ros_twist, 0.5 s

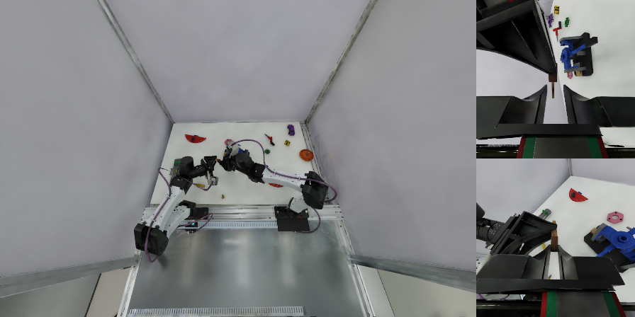R 247 106 227, 57 77 -29, 68 -64 -36, 15. L 267 149 214, 49 -80 -34, -32 19 -93, 34. Camera -146 2 970, 49 1 -87, -1 -100 -2

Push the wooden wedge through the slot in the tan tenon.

right_twist: {linear: {x: 0.002, y: 0.000, z: 0.000}, angular: {x: 0.00, y: 0.00, z: 0.00}}
right_gripper: {position: 0.000}
left_twist: {linear: {x: -0.002, y: 0.091, z: 0.010}, angular: {x: -0.01, y: 0.24, z: 0.28}}
left_gripper: {position: 0.035}
